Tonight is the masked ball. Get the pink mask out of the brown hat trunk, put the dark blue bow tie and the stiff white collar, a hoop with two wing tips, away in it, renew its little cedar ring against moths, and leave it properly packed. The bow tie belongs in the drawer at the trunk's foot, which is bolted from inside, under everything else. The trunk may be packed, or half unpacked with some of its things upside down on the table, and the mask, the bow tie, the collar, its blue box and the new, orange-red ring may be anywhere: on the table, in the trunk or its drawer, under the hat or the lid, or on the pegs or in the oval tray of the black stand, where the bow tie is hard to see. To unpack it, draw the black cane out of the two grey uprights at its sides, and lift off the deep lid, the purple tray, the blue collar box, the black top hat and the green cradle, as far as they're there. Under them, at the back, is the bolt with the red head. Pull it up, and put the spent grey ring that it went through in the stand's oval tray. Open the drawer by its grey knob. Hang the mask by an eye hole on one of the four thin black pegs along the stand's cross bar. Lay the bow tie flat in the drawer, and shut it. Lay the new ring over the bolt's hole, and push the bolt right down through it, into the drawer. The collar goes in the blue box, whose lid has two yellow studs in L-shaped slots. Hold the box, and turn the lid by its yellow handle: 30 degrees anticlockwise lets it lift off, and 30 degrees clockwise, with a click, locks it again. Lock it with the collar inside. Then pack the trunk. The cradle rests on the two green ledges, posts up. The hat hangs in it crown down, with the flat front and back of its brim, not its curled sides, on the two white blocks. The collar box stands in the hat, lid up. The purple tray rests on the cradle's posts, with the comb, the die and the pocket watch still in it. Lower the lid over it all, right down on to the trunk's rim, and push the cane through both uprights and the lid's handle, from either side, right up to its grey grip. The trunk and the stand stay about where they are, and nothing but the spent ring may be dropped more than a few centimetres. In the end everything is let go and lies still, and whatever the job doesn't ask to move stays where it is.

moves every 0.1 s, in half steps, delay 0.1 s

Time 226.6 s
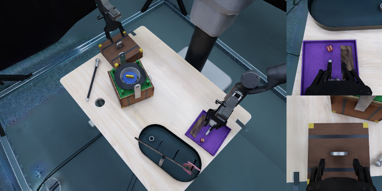C563 R470692427530587460420499440062e485602517 L572705312458577453425500566021e662603334

L514510494497496500500
L514508491
L510506496
L504502499
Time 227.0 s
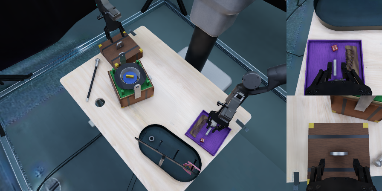C563 R470692427530587460420499440062e485602517 L574706311459577451424501565021e662603334

L501502499
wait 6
L500516500
L500528500500498500500
L501532501
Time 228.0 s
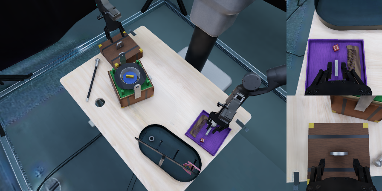C563 R470692427530587460420499440062e485602517 L575709311459577451423501564021e661604334

L501518501
L500516500
L500516500
L500518500
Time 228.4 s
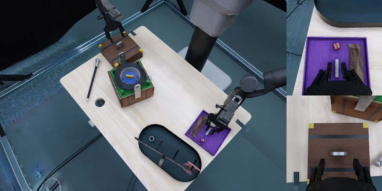C563 R470692427530587460420499440062e485602517 L575713310459577450423501564021e660607333

L500510500
L499510501
L499512501
L501516501
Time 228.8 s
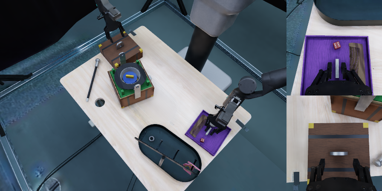C563 R470692427530587460420499440062e485602517 L575715310459577450423501564021e659608333

L500512500
L500506500500500500478
L499502501499500501478
L501500501500500500489
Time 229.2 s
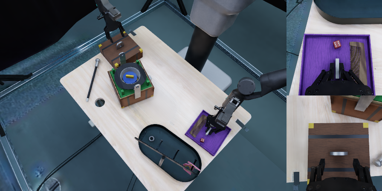C563 R470692427530587460420499440062e485602517 L575716310459576450423501564006e658609333

L501502501500500500494
L501502501500500500494
L501502501500500500494
hold
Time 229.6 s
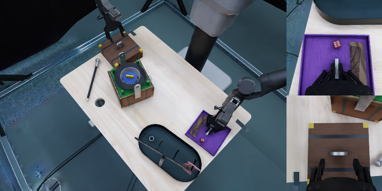C563 R470692427530587460420499440062e485602517 L575716310459576450423501564007e659609333

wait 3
L501480501
L501458501
L470434507500504500494
L438422518499508501494
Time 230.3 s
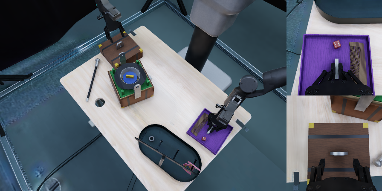C563 R470692427530587460420499440062e485602517 L573709313460578452424502565007e659607333

L411418528499512504494
L404422532499512504494
L399422535497514506494
L399420535497516506494
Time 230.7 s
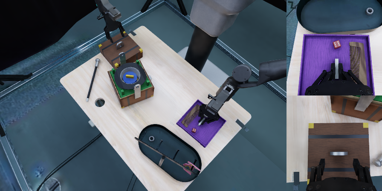C563 R470692427530587460420499440062e485602517 L558698319456578454429502571007e656608331

L403418534499518504494
L403414531499518504494
L406412531499520504494e457528486
L406412531497520506494e453530488
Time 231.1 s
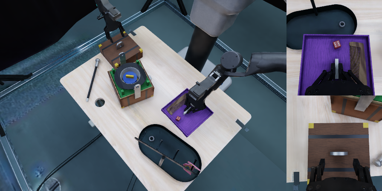C563 R470692427530587460420499440062e485602517 L541683326451578461439502579007e647612328

L408416533500520506494
L408418536499522504494
L417428528497516506494
L428442528497512506494
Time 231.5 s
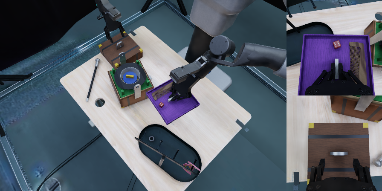C563 R470692427530587460420499440062e485602517 L523669335445577469451501587007e635616325

L437452528497512503494
L459468516497508503494
L456474519499504504494
L449476529499504501494
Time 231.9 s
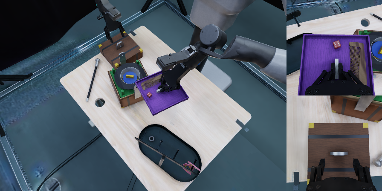C563 R470692427530587460420499440062e485602517 L514664340443577471456501590007e623618324

L435472543500508503494
L458480523
L461488526
L454492536497502500494e435490504
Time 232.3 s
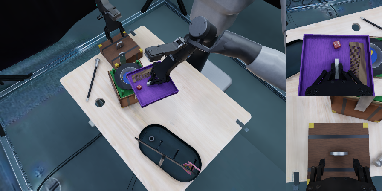C563 R470692427530587460420499440062e485602517 L505662346442577473458501591007e612619325

L440490553e422486505
L461490526
L465496530
L458504540501500501494
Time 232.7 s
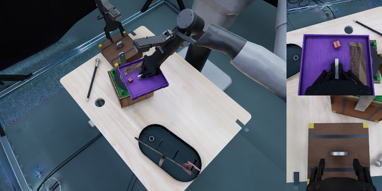C563 R470692427530587460420499440062e485602517 L498662352442577473459501591007e601618327

L450504551e437486516
L455508549e437480516
L457510550
L469508540
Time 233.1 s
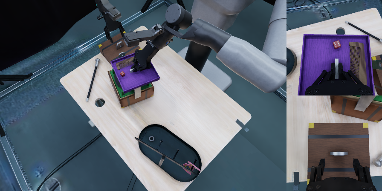C563 R470692427530587460420499440062e485602517 L488665364441577474460500591007e591618330

L475508531
L473508530e462478513
L483514523e472472506
L492510503
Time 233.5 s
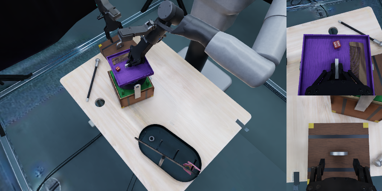C563 R470692427530587460420499440062e485602517 L484668370441577475460500592007e584618333

L497526494
L497532497
L500534500e496490499
L500516500e493478496
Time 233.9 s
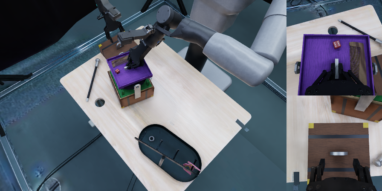C563 R470692427530587460420499440062e485602517 L484675370441577474460500591007e583617334

L499508496
L497510497
L499514499
L497512500e494486500
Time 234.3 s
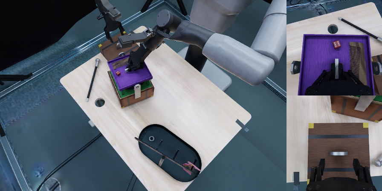C563 R470692427530587460420499440062e485602517 L484678370441577474460500592007e582615334

L497510500e492482500
L496506496
L497508497
L497504500
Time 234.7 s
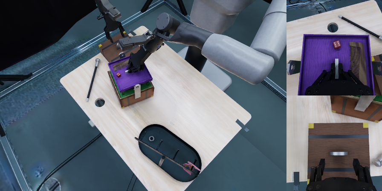C563 R470692427530587460420499440062e485602517 L484681370441577474460500592007e581614334

L497498500
L497494500
L497494500
L497494500
L497494500
L497494500
L499494499
L499494499
L499496499
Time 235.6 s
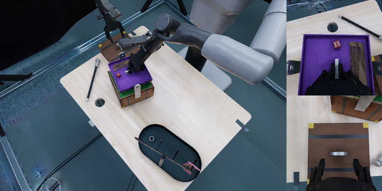C563 R470692427530587460420499440062e485602517 L484681370441577474460500592007e581614334

L497498497
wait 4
L500500497499502501494
L503502497
L506512497
L504516499
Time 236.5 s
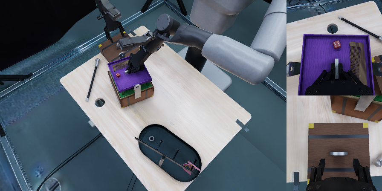C563 R470692427530587460420499440062e485602517 L484681370440576474461500592007e581614334

L504516499e493490501
L503516500e492486500
L501514499
L501516499
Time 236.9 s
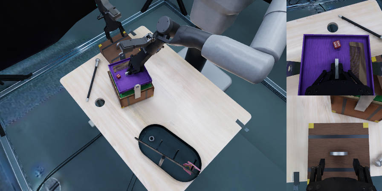C563 R470692427530587460420499440062e485602517 L484684369440576474461500592007e581613334

L501510499499500499515
L501506501499500499515
L503504503500500500512
L503504500
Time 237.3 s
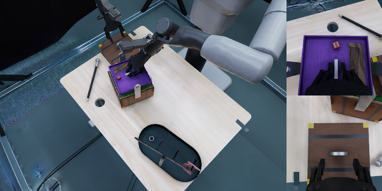C563 R470692427530587460420499440062e485602517 L484684369440575474460501592020e581613334

L506506500
L506506500
L506506500
L503506500
L503506500
L503504500
L503504500
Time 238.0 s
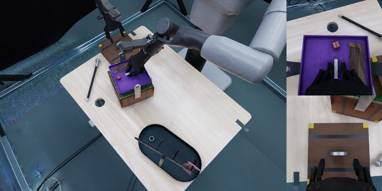C563 R470692427530587460420499440062e484602517 L484685370440576474461501592020e581613334

L503504500
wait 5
R506516491 L501474499
R510532484 L501446499
R511532489 L513430496500508503500
R508522494 L530432493501516501500
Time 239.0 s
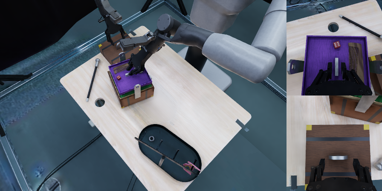C563 R471696425530587460420499440062e483603515 L487676369440576476464501593020e585609331

R504514496 L532448490503514500500
R504512499 L537456480504518504500
R503512497 L549466470504522504500
R503510497 L553472460501520504500
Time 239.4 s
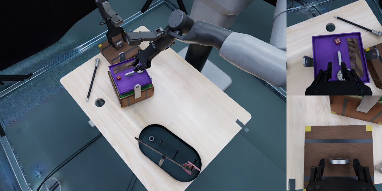C563 R472698424530587460420499439062e483604514 L495668365436575487477497597020e599603324

R503510497 L552480458503520506500
R503512497 L553488451503522506500
R504512496 L553492443503520506500
R503508500 L550496443503518506507
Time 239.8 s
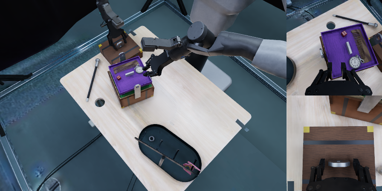C563 R473700423530587460420499439062e482605513 L504666357431573499492494600020e618599321

R501504501 L550500440503518506507
L550504440501518504505
R499502501500500500460 L550504437501516504511e582504516
R499502501500500500460 L550504437501516504510e574504519
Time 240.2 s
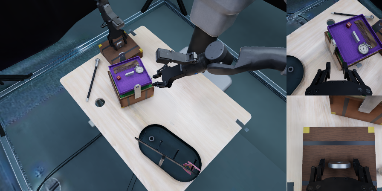C563 R473700423530587460420499439050e482605513 L514666347429570510508493599030e636597322

R499502501500500500460 L550506437500516503506
R501502501500500500460 L550504440499518504515
R501502501500500500460 L555502444499518504514
R499502501500500500460 L556502446497516506509
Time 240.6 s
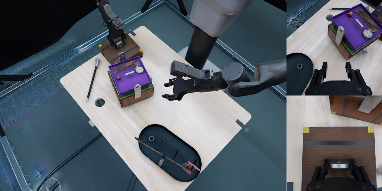C563 R473700423530587460420499439044e482605513 L526667335429567522524494597049e649597326

R500502500 L556504449499516510514
R501502501 L559506451500516511513
R501502501 L558510456499514510509
R499502501 L538508470499508507500
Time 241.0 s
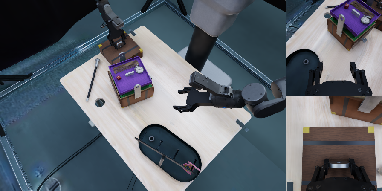C563 R473700423530586460420499439044e482605513 L536667328427562530536497593062e655597329

R500502500 L529508476500506506509
R501502501 L529506478501506507509
R501502501 L529508476501504507506
R499502501 L524506481500504506500
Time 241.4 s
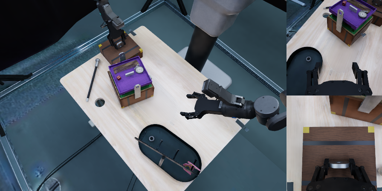C563 R473700423530586460420499439044e482605513 L541668324425558533540499592071e658597331

R500502500 L518506484500504506500
R501502501 L515504487
R501502501 L513504490500502503500
R499502501 L511502491
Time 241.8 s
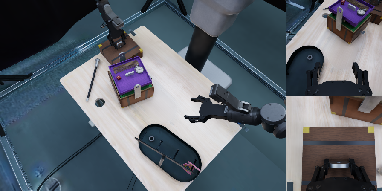C563 R473700423530586460420499439044e482605513 L544669322424555535542500591071e658597331

R500502500 L511504491500502503500
R501502501 L511504491500504503500
R501502501 L510504493
R499502501 L504502496
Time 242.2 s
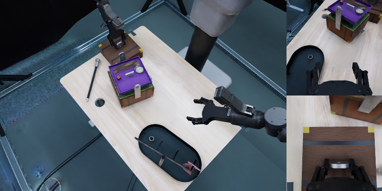C563 R473700423530586460420499439044e482605513 L546669320424554537544501590071e659597331

R500502500
R501502501
R501502501
R500478500
R500456500
R490416496499506501490
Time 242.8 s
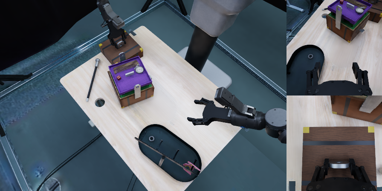C563 R473697424530587461420500439044e483604515 L546669320424554537544501590071e659597331

R483390492499514501490
R479376487497518503490
R481374485496520501490
R488374480496520501490
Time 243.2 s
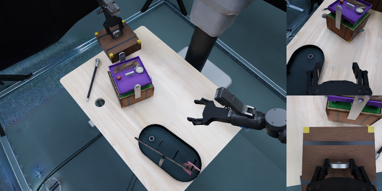C563 R470672422525587457412501452044e486598520 L546669320424554537544501590071e659597331

R496376476497520503490
R511384460497516503490
R519390446497512503490
R525422438
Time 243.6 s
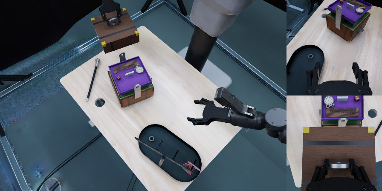C563 R472651414519587454407500462044e485596518 L546669320424554537544501590071e659597331

R525448435
R525464435499496501490e468512447
R515476459e480510466
R514490457499496499490
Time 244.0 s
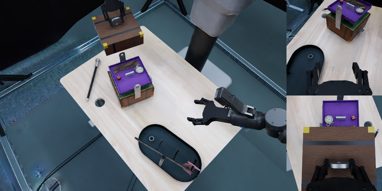C563 R476645405519587454408499460044e480597510 L546669320424554537544501590071e659597331

R516498443500494500490
R523496428500492500490
R514496452499494501490
R511502452
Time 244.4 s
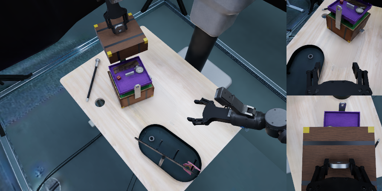C563 R480645394522587455410500456044e476598500 L546669320424554537544501590071e659597331

R514508440500498500490
R523510430
R512506456
R512508462
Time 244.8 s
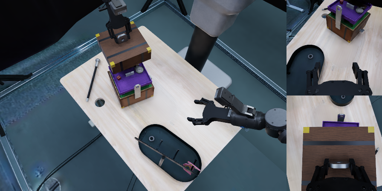C563 R483647383522587456411500455044e473600490 L546669320424554537544501590071e659597331

R512508456499504501490
R517506455
R511504463499504499490e497496469
R504502479e498488484
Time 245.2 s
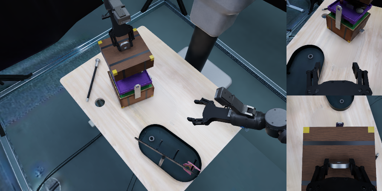C563 R486649374522586454410500457044e472601483 L546669320424554537544501590071e659597331

R501504487
R503506483
R505506483500502500490
R504506487
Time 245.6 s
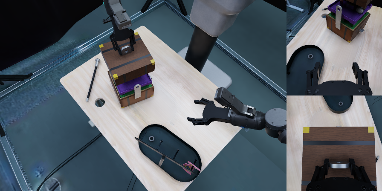C563 R487651372521587455409500458044e472601480 L546669320424554537544501590071e659597331

R501504487500504500490
R504504487e499488493
R504502487e497484494
R500502489
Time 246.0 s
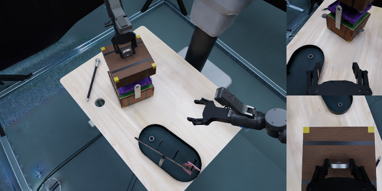C563 R488652370520587455408500460044e472601478 L546669320424554537544501590071e659597331

R500500492
R501498496
R499498499
hold
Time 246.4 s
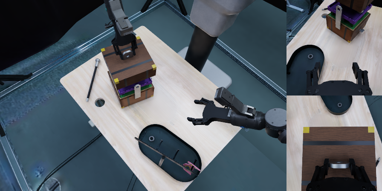C563 R488652368520587454408500460044e472600477 L546669320424554537544501590071e659597331

hold
R500502497497502500490
R500506497
R501514499
R501518499
R500534500e500498503
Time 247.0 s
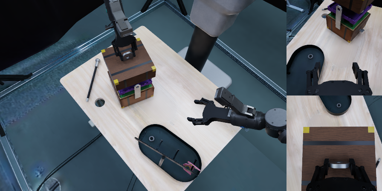C563 R488655368520586453408500461044e472601478 L546669320424554537544501590071e659597331

R500548500e500502503
R497554503
R500550503
R500544503
